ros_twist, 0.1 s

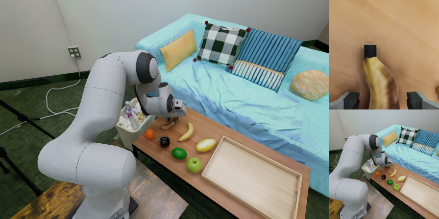R 583 154 24, 13 -23 -96, 52 -81 27, 54. Camera -42 -296 901, 53 45 -72, 66 -75 2

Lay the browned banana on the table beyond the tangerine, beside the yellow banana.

twist: {linear: {x: -0.001, y: 0.001, z: -0.005}, angular: {x: 0.00, y: 0.00, z: 0.00}}
gripper: {position: 0.052}
